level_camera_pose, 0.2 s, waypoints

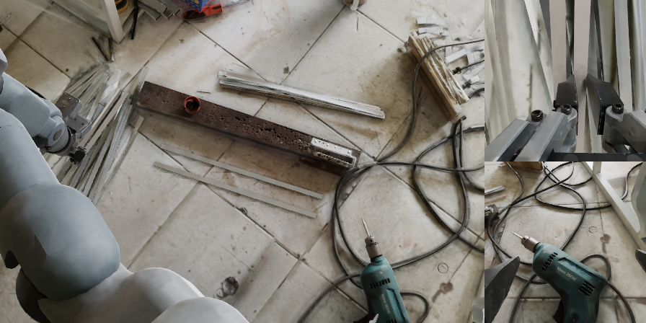R 305 1212 -34, 46 58 67, 81 3 -58, 101. L -394 1406 357, 1 100 0, 86 -1 -52, 11. Camera 1441, 0 97 24, 100 0 0
R576803242546558567581503442101 L402852339501600500586499448011

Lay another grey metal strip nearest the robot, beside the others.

L401849339500600500586500448005
